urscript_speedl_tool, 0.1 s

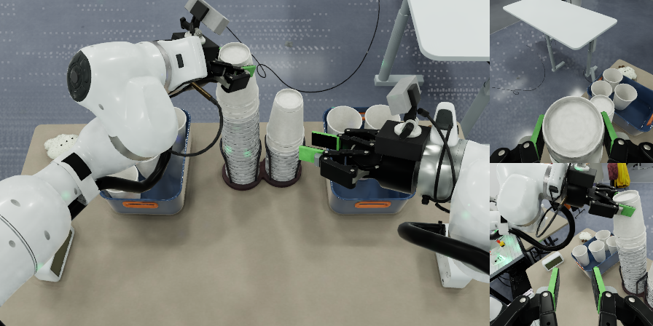R 96 606 429, -86 26 43, 50 34 80, 44. L -24 654 665, 62 50 61, 70 0 -72, 68. Camera 1058, -1 83 55, 100 2 0

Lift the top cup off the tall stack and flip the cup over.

speedl(in_tool([0.000, 0.000, 0.000, 0.00, 0.00, 0.00]), a=5) # right
rq_move(129) # right
speedl(in_tool([0.226, 0.003, -0.137, 0.00, 0.00, 0.00]), a=5) # left
rq_move(60) # left
